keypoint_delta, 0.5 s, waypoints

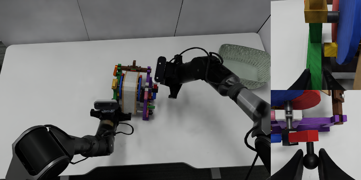R 88 701 373, -40 87 30, 18 -25 95, 17. L -93 792 326, 10 51 86, 99 0 -11, 12. Camera 861, -2 90 43, 100 2 0

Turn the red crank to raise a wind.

R493518438502496517496504486 L501500500486499503510499500
